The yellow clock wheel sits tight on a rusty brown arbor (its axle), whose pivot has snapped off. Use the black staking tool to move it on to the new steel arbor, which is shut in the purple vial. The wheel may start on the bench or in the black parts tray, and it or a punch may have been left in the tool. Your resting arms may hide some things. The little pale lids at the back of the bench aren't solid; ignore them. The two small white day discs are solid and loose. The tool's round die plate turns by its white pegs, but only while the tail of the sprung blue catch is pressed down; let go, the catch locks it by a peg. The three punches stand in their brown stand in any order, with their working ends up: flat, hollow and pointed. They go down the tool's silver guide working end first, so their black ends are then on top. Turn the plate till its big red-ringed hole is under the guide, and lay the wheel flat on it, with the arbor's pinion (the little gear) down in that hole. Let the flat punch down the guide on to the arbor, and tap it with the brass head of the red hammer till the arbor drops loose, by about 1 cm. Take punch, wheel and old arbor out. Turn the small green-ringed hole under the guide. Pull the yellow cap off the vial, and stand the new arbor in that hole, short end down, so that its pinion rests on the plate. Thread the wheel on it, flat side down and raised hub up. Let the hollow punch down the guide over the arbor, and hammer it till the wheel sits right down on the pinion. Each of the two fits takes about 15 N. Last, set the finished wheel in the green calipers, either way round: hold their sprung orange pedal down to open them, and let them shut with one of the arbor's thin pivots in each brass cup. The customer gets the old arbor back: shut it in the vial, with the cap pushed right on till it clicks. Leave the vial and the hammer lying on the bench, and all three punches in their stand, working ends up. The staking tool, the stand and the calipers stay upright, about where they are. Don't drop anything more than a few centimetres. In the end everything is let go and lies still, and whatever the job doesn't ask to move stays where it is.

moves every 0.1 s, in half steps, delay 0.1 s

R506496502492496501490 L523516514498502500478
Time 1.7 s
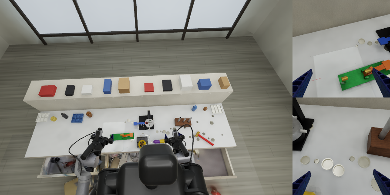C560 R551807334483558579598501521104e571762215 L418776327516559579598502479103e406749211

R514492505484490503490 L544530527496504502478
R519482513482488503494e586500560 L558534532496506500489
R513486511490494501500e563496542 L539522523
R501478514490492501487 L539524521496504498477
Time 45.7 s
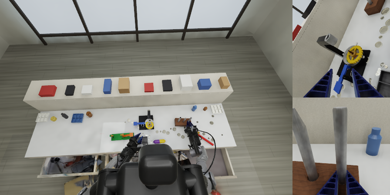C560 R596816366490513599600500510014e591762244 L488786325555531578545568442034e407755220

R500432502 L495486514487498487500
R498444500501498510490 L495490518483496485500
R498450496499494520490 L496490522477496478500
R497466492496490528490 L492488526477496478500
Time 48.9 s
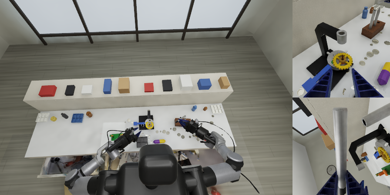C560 R562776354424513564481589458014e621723265 L484783336567537564569500428034e392744244

R440464504476494528490
R436462504476492528490
R431462505476492528490
R429464505476494526490
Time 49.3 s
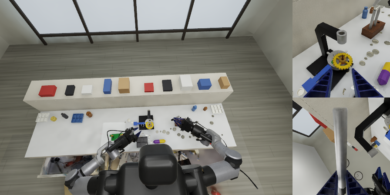C560 R550770355419509558466573441014e620723268 L484783336567537564569500428034e392744244

R430464503476494526490
R456476501487494517490
R454478503487494517490
R439472506480494523490
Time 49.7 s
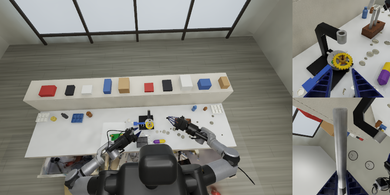C560 R538765355416505554458557430014e618724272 L484783336567537564569500428034e392744244

R452474503487496517490
R452478503487496515490
R438476504481494521490
R444474502485494519490
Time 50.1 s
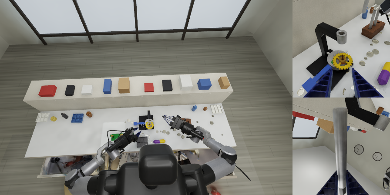C560 R528762356414501551454541422014e616727275 L484783336567537564569500428034e392744244

R448478502485496519490
R436478504478494523490
R450480501485494517490
R458484501489494513490
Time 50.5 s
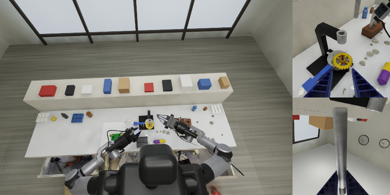C560 R516758356412495548452523415014e612731278 L484783336567537564569500428034e392744244

R456488501487496515490
R456486501489496513490
R466488502491496511490
R476488502493498508490
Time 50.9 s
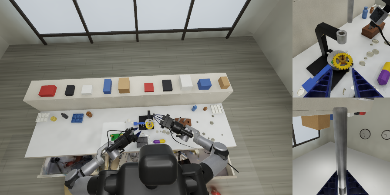C560 R508757356412492546453511412014e608734281 L484783336567537564569500428034e392744244

R482494501496498506490
R482494501495496508490
R484496501496498506490
R486496501498498504490
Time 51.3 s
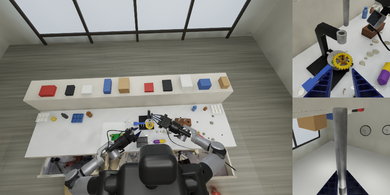C560 R505757356411490545454505411014e606736283 L484783336567537564569500428034e392744244

R486496501498498506490
R488496501
R490496501498498504490
R490494501498498504490
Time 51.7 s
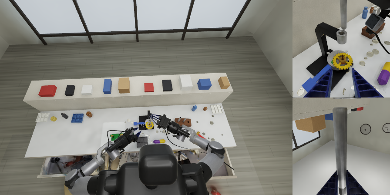C560 R503758356411489544455502411014e605737283 L484783336567537564569500428034e392744244

R492492501
R494492502
R496494502
R498494502
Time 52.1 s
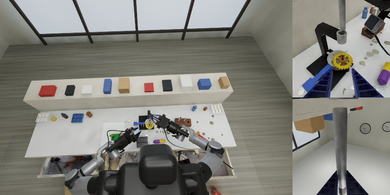C560 R502758356411489544456501410014e604738284 L484783336567537564569500428034e392744244

R498492502
R498492500
R498494500
R500496502
R500496502
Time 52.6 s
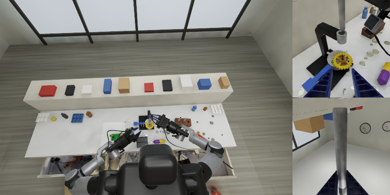C560 R501758356411488544456501410014e604738284 L484783336567537564569500428034e392744244

hold
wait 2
R500510500
R500520500
R498532498
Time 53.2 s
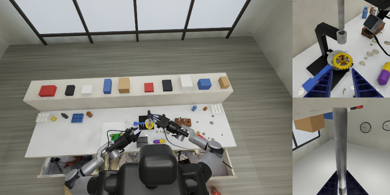C560 R501758357411488544456501410014e603738284 L484783336567537564569500428034e392744244

R500534498
R500556498
R502580498
R504592498495502492490
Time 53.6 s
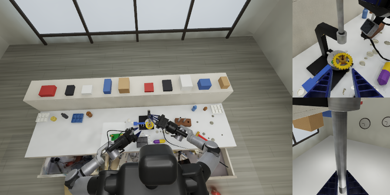C560 R500760357411481543456501410014e599742285 L484783336567537564569500428034e392744244

R508604497493502485490
R500500500500500500490
R500500500
R502492498
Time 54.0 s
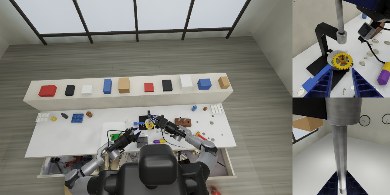C560 R500761357412479542457501410014e596744286 L484783336567537564569500428034e392744244

hold
hold
R502504500
R502504500
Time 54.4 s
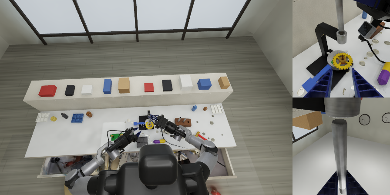C560 R500760357412478542457501410014e597744286 L484783336567537564569500428034e392744244

hold
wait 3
R502500498502500504490
R504498496503500508490
R502500494503500510490
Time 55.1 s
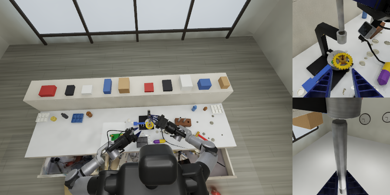C560 R500760356412477542456501410014e596744286 L484783336567537564569500428034e392744244

R502498494503500510490
hold
hold
hold
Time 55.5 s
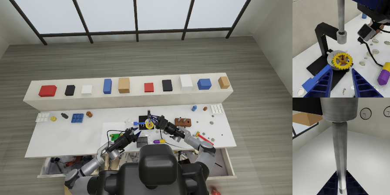C560 R501760356414472542456500410014e594746285 L484783336567537564569500428034e392744244

hold
R500502498
R498506498
R498512498
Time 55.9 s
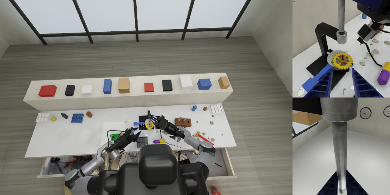C560 R501760356414471542456500410014e594747285 L484783336567537564569500428034e392744244

R498518498
R500522500
R500522500
R500538500
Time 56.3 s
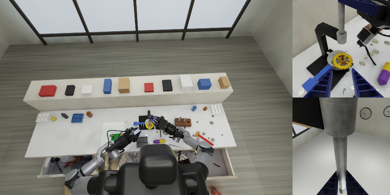C560 R501764356414471542456500410014e591749285 L484783336567537564569500428034e392744244

R498546500
R498538502
R500530502
R500528500
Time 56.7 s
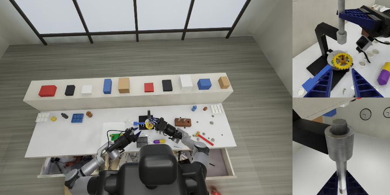C560 R501772356414471542456500410014e585752286 L484783336567537564569500428034e392744244

R498526500
R498520500
R500512500
R500510500
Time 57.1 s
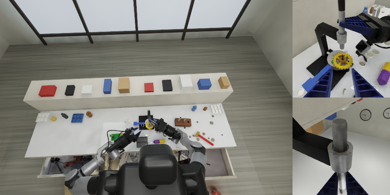C560 R501776356414471542456500410014e580754286 L484783336567537564569500428034e392744244

R498510500
R498512500
R498510500
R500512500
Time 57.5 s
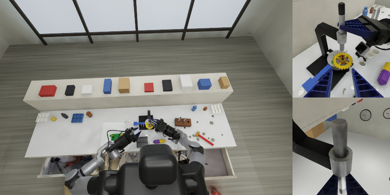C560 R501779356414471542456500410014e577755287 L484783336567537564569500428034e392744244

R500508500
R498504500
hold
hold
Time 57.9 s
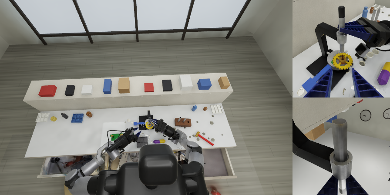C560 R501780356414471542456500410014e575756287 L484783336567537564569500428034e392744244

hold
R498500500500498500517
R500498500500498500517
R500498500500500500513
hold
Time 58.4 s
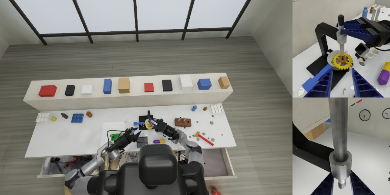C560 R500780356414471541457500410028e574756287 L484783336567537564569500428034e392744244

hold
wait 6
R527502488
R554502474502500498500
R558504472
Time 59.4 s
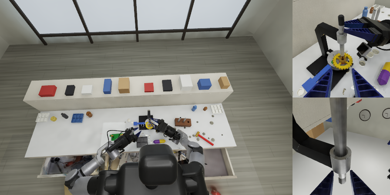C560 R504780354414472542456500410029e578755286 L484783336567537564569500428034e392744244

R538504477511500487500
R525508480520502473500
R523508484524502472500
R519506483524502474500
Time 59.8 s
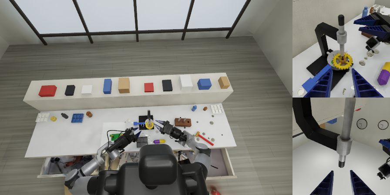C560 R513782350411479541456516412029e590752283 L484783336567537564569500428034e392744244

R521508485524502472500
R523510484526500472500
R525510486526498474500
R529510486524498474500
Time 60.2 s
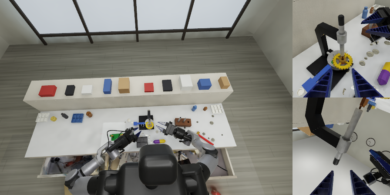C560 R518784347408491539461541418029e599746281 L484783336567537564569500428034e392744244

R531512486526498472500
R531512484526498474500
R533512484526496474500
R535514484526496474500
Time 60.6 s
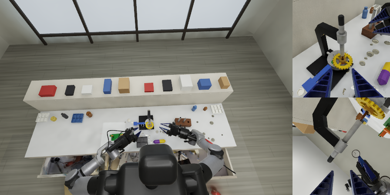C560 R525787344407502537473563428029e606740279 L484783336567537564569500428034e392744244

R539512487528496474500
R539514485528494474500
R541514487526492474500
R543514485526492474500
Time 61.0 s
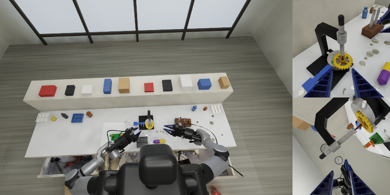C560 R534790341407513535490581442029e611734277 L484783336567537564569500428034e392744244

R545514485528492474500e521480481
R545516485526492476500e519482481
R549516487528492476505
R551516486528492474505
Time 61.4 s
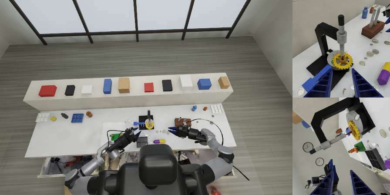C560 R543793338409524534509591460030e615729274 L484783336567537564569500428034e392744244

R551516486526490476500
R551516486526490476500
R553516488526490476500
R555518486526488476500
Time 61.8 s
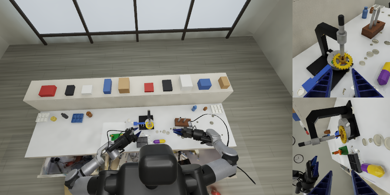C560 R554796336412534533529594481033e618725271 L484783336567537564569500428034e392744244

R557518486526488476500
R561520486526488476500
R561520488526486476500
R561518488524486476500
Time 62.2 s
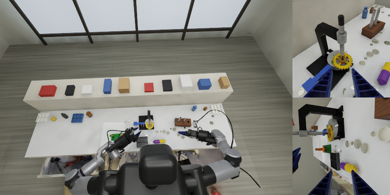C560 R567800333416543533547588503033e620721269 L484783336567537564569500428034e392744244

R561518488524488476500
R561518488526486476500
R565520488524486474500
R567520491524486474500
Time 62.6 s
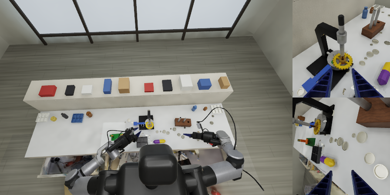C560 R579804331421552533560576524033e622719267 L484783336567537564569500428034e392744244

R567520491524486476500
R567520491522484475500
R569520491522484473500
R569520493524484474500
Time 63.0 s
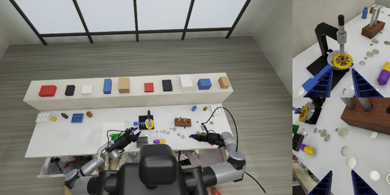C560 R593808329428560535569557545033e622718265 L484783336567537564569500428034e392744244

R571522491522484473500
R569520493520484475500
R565520494520484475500
R564520496520484473500
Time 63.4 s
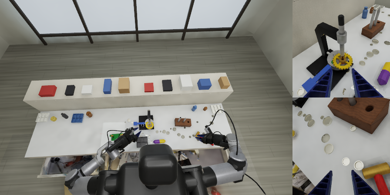C560 R608812328436567537571534562033e623718264 L484783336567537564569500428034e392744244

R560520496518484475500
R550518497513486481500
R538514499511490485500
R520504503507494492500
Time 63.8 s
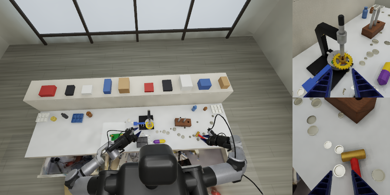C560 R620816327443573539568514572033e622720264 L484783336567537564569500428034e392744244

R518506499505494492500
R520508501507492490500
R520506501505494492500
R514504501504496494500
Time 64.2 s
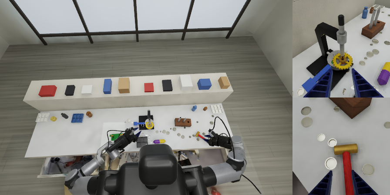C560 R624817327446574539565507576033e621722264 L484783336567537564569500428034e392744244

R510504503504496494500
R510506501502496494500
R510506501502496496500
R510504501502496496500
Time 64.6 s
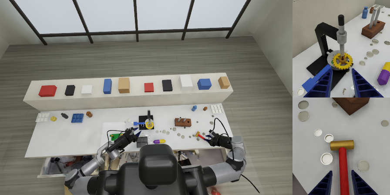C560 R627818327448576540563502578033e621723265 L484783336567537564569500428034e392744244

R508504501502498496500
R504502500
hold
hold
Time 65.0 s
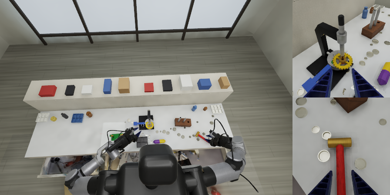C560 R628818327449576540562500578033e620724265 L484783336567537564569500428034e392744244

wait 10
R487516509
R477528516500498500500
R479524513
R489518511
R489520511
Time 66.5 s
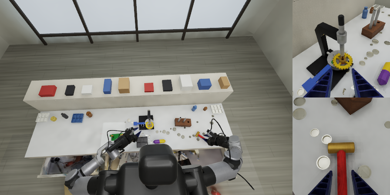C560 R625823329449576540561500579033e619727267 L484783336567537564569500428034e392744244

R487518511
R491512507
R494510506
R494510506
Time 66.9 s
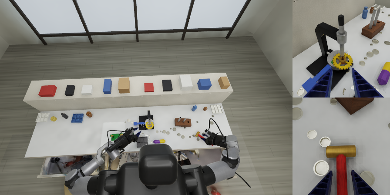C560 R622826331449576540561500579033e617729268 L484783336567537564569500428034e392744244

R496510506
R496508506
R494508506
R496508504
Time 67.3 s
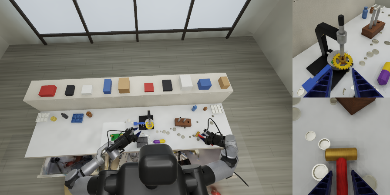C560 R621828332449576540562500579033e616731269 L484783336567537564569500428034e392744244

R500504502
hold
hold
hold
